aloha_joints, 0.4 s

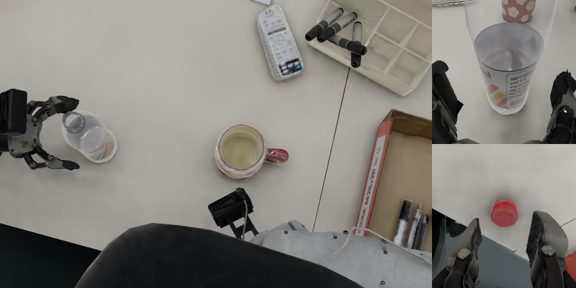R joints -19 -57 -17 -121 -24 51 72, 195 -79 34, 0 0 -100, 71 -71 0, 51. L joints 88 -28 -58 -75 85 -44 59, 306 294 97, 34 -92 -19, -94 -34 0, 101. Camera 183 5 1018, 19 6 -98, 28 -96 0
[1.538, -0.494, -1.018, -1.307, 1.492, -0.771, 1.033, 0.84, -0.338, -0.990, -0.299, -2.119, -0.417, 0.893, 1.264, 0.42]

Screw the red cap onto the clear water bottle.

[1.489, -0.489, -0.937, -1.337, 1.430, -0.729, 0.983, 0.83, -0.335, -0.997, -0.337, -2.101, -0.388, 0.894, 1.212, 0.41]
